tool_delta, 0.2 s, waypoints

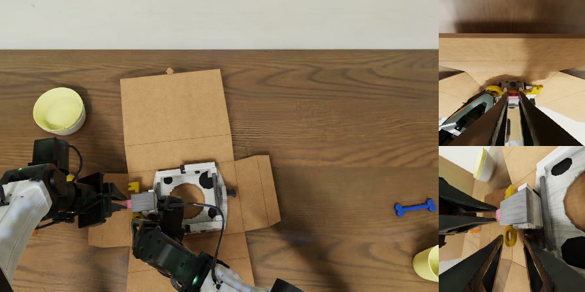R -173 783 123, -63 57 53, 71 70 8, 33. L -217 762 164, 49 87 9, -15 -2 99, 18. Camera 818, 0 93 37, 100 0 0

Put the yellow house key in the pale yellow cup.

R501497499501502501490 L500501500500501500482
